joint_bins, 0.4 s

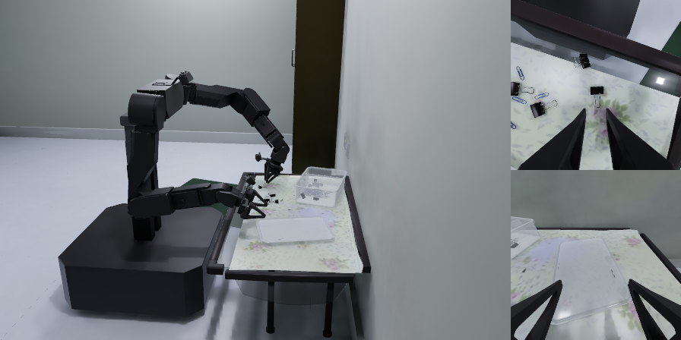R joints 5 5 -1 -106 -4 0 32, 438 -217 105, 93 1 -37, 2 -100 1, 99. L joints 73 -35 -111 74 -52 -49 62, 406 255 43, -40 -12 -91, -33 95 2, 30. Camera 598 -1754 828, -12 93 -34, 99 12 0

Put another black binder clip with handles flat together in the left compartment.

128 128 128 128 128 128 128 253 123 127 129 127 130 128 126 79
